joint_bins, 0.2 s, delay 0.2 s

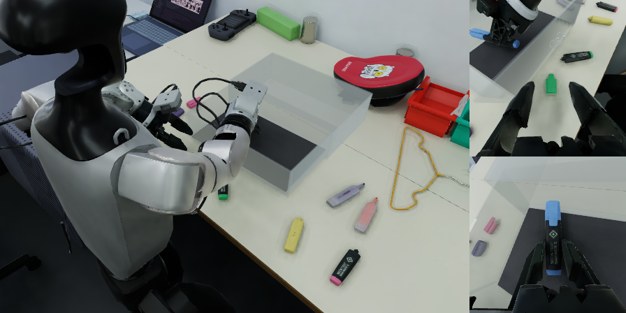R joints -58 9 12 47 32 49 -11, 409 69 36, 59 41 -70, 36 -90 -23, 24. L joints 2 56 -10 -35 -32 45 -35, 240 108 63, 44 -65 -62, -82 -58 2, 52. Camera -181 -432 667, 53 48 -70, 68 -74 0

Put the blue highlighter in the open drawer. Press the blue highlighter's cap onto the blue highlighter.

126 128 127 132 128 127 128 123 128 128 128 128 128 128 128 162
